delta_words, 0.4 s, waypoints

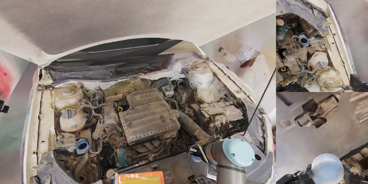R 280 672 365, -5 89 46, -96 -17 23, 62. L -470 342 338, 4 88 48, -100 2 4, 88. Camera 776, 0 62 78, 100 0 0

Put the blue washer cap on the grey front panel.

R left 14 down 67 near 29 tipaway 2 ccw 2 tipleft 1 close 40
